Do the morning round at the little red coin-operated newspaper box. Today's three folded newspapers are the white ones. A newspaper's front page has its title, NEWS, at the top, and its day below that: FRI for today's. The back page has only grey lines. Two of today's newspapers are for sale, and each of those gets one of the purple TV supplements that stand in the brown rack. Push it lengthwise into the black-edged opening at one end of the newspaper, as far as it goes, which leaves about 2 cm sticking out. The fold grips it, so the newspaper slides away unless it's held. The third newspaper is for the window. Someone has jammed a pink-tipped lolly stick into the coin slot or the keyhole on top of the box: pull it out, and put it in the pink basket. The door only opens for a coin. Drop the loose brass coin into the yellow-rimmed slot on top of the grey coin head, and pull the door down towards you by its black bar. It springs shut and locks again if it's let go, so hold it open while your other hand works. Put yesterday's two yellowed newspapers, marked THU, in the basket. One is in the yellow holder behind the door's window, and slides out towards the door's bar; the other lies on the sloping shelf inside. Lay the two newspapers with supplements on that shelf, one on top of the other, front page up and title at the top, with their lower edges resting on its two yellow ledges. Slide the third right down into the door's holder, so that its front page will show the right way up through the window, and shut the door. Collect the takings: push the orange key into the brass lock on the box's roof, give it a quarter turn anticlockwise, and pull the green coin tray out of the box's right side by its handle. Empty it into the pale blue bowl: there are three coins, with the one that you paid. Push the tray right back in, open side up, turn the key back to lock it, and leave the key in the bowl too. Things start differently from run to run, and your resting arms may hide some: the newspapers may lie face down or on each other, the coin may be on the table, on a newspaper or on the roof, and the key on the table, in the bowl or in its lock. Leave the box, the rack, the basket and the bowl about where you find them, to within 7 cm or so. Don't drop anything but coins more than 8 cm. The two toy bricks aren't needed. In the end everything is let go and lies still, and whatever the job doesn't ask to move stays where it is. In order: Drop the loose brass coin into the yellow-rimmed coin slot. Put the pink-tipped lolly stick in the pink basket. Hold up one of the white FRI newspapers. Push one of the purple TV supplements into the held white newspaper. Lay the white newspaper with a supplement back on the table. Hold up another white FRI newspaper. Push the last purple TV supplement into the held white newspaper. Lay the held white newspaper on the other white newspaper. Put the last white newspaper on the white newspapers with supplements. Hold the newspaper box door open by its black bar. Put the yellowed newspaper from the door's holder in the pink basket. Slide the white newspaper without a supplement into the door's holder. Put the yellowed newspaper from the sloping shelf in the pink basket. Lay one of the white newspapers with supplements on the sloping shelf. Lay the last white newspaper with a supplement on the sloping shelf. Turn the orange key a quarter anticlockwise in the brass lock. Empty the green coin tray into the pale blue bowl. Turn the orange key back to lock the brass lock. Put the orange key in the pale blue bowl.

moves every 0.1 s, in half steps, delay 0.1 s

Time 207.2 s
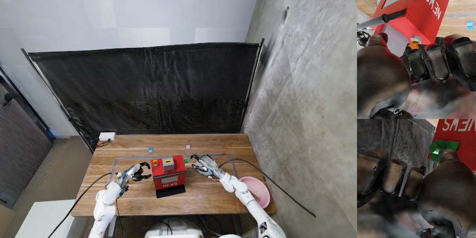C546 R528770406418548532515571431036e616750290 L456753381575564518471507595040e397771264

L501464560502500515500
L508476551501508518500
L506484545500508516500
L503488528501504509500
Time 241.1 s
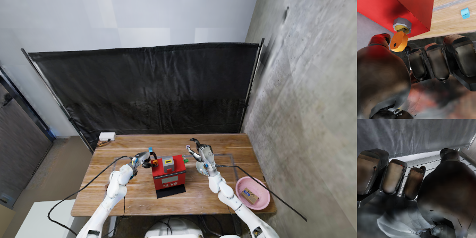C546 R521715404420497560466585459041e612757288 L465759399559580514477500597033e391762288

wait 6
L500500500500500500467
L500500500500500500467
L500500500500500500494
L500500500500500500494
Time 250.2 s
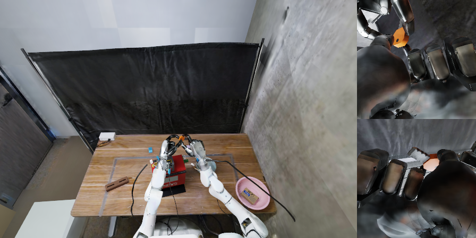C546 R510716413422500563469587461032e603762299 L504713411586487549454522586021e454782288

R539560507484500489490 L453512477e465512477
R539558507484498489490 L454512478e465512477
R537562508482498490490 L452510478
R540560509482500490490 L455512476
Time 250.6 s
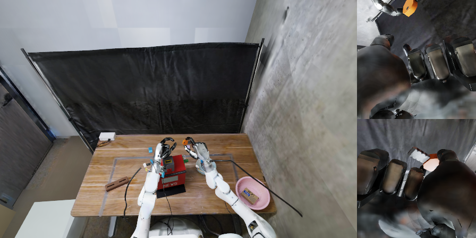C546 R517729415422514560476583449032e610757295 L494715405586487549454522586021e448784283

R537560508482500490490 L453512477
R538560510482498490490 L453512477
R540560509481498488490 L453510477
R541560510481500488490 L454512478
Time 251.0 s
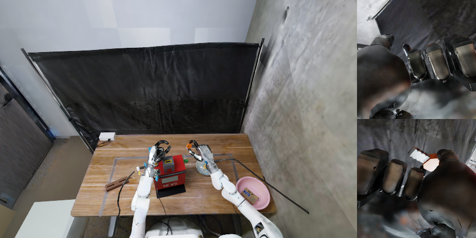C546 R524742417422528556483577438032e615751291 L486716401586487549454522586021e445786277

R538558510479500489490 L453510477
R537560508479500489490 L453510477
R537558508482500490490 L453508477
R538560510480500491490 L453510477
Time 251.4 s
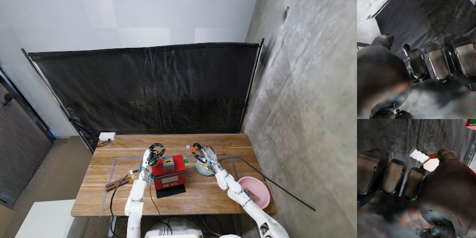C546 R531752418425540552488569429032e618747290 L479717396586487549454522586021e442787272

R537560511479500489490 L453510477
R537558511479500489490e502498499 L453510477
R535556512479500489490e499504498 L453510477
R538556512478502490490 L452508475
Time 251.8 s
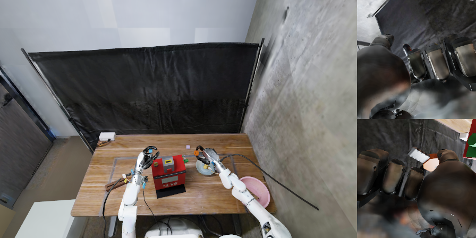C546 R537766420428554544494558419032e619744290 L471718392586487549454522586021e440787267

R535554512478502490490 L468508486
R534554510479500489490 L486506497
R532558511479500489490 L499504498
R533558513478502487490e490510515
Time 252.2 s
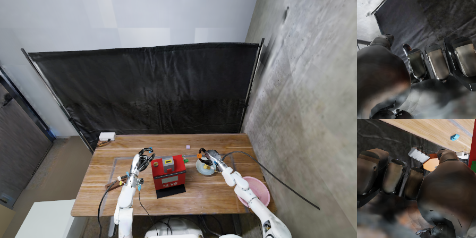C546 R544778421433565535497545411032e619744291 L466718390586487550453522586021e438787264

R531556512477502488490e490514518
R529554513478502490490
R530552515479502489490
R527556514477500488490
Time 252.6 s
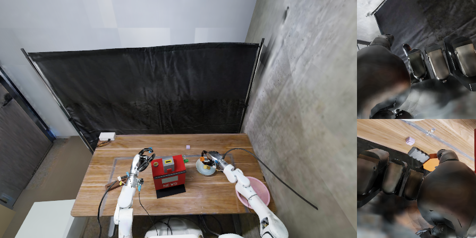C546 R551793423441577522500527404032e617746296 L466719389586488550454522586021e438787263

R525558515476502487490
R524556516477502486490
R523556514478502487490
R523558514477502488490
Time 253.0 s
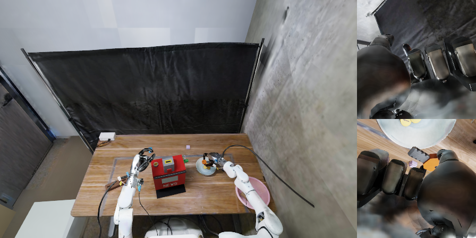C546 R556804425448585510501512401032e614747302 L466719389586488550454522586021e438787263

R516562511482502490490
R509558511489502493490
R502538503493500497490
R499534503
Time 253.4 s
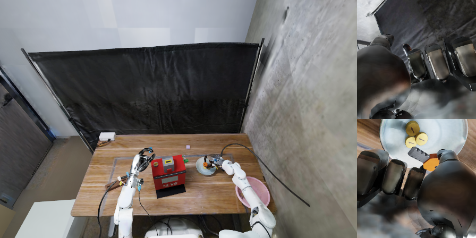C546 R559816427454589500500500400032e609749308 L466719389586488550454522586021e438787263

R500536504
R500540500
R499528498
R500520500
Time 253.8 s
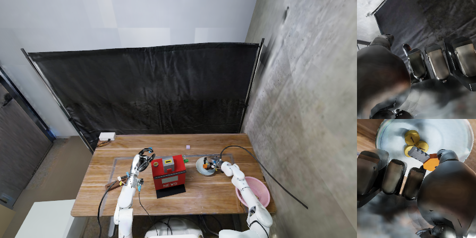C546 R559823427454589500500499400032e607751309 L466719389586488550454522586021e438787263

R498518501
R498518501
R498514501
R500512500
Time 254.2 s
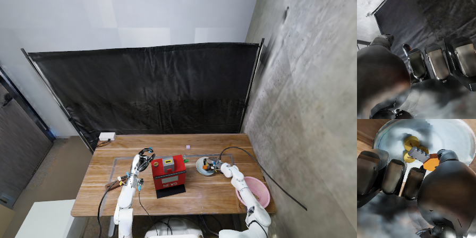C546 R559827427454589500500499400032e605753310 L466719389586488550454522586021e438787263

R501512502
R498512501
R498506501
hold
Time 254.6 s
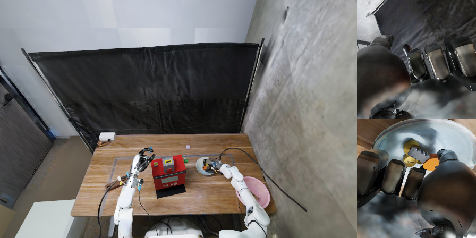C546 R559830427454589499500499400032e605753310 L466719389586488550454522586021e438787263

hold
hold
R499498503501500502515
R498500501500500500515
R500500500500500500512
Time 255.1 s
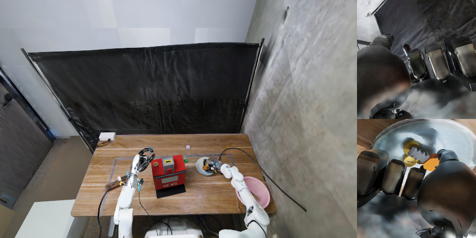C546 R559830427454589500500500400039e604754310 L466719389586488550454522586021e438787263

hold
hold
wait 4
R500478500
R500454500
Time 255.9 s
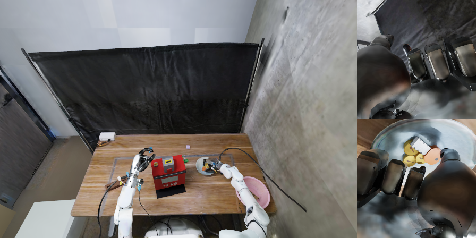C546 R559829427454589499500499400041e605753310 L466719389586488550454522586021e438787263

R500440500
R498440497
R496442493
R495442491
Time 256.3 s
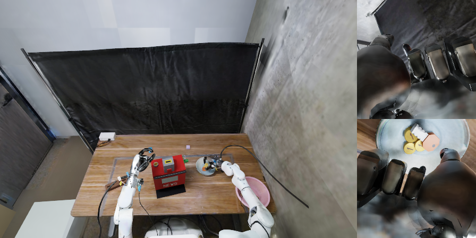C546 R559819426454589499500499400041e608750308 L466719389586488550454522586021e438787263

R495442491
R497442490
R499464494
R500486500
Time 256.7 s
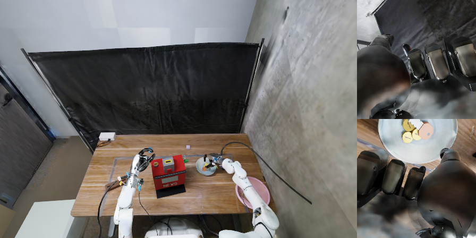C546 R558807425454589500500500400041e612746306 L466719389586488550454522586021e438787263

hold
hold
hold
hold
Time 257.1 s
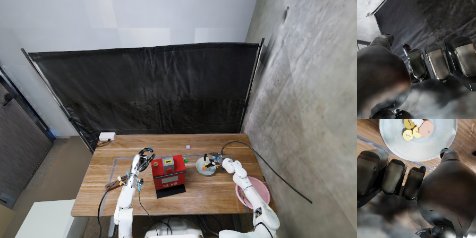C546 R558807425454589500500500400041e612746306 L466719389586488550454522586021e438787263

hold
hold
hold
hold
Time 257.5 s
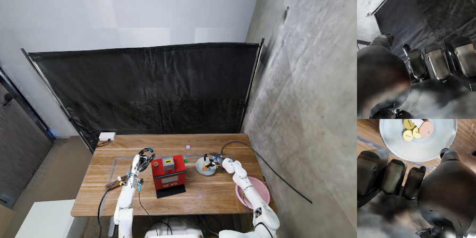C546 R558807424454589500500500400041e612746306 L466719389586488550454522586021e438787263

hold
hold
hold
hold
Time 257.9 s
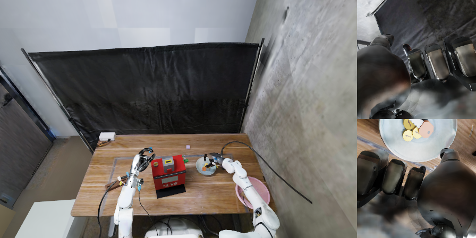C546 R558807424454589500500500400041e612746306 L466719389586488550454522586021e438787263

done
